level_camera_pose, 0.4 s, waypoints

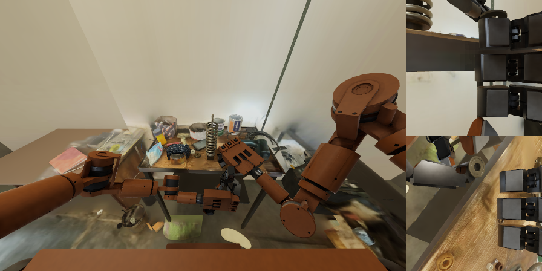R 110 490 366, -1 100 1, -35 1 -94, 45, tips -133 -51 132, -145 -104 128, -123 -132 127, -99 -157 116. L 115 617 375, -2 17 98, 70 -70 14, 9, tips -136 69 119, -107 79 112, -83 104 112, -60 127 100. Base. Head 0 36. Camera 543, 0 59 81, 100 0 0
R528622342499600501465501406045t500500500i500500500m500500500r500500500 L529654344498517598570430514009t500500500i500500500m500500500r500500500 B500500500 E500500

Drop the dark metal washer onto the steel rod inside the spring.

R529626342500600501465501406044r499499500 L529654344498517598570430514008
